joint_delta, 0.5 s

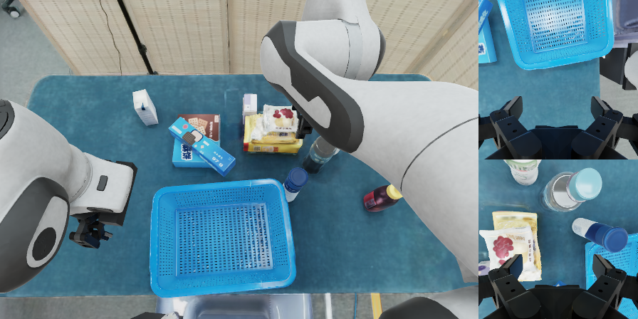R joints 7 23 6 -95 0 105 53, 592 -113 232, -23 0 -97, -97 -8 23, 85. L joints 1 -40 -1 -155 0 113 46, 325 250 298, -4 1 -100, -100 1 4, 85. Camera 239 3 854, 36 3 -93, 9 -100 1

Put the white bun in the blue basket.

R525676497739482400518500
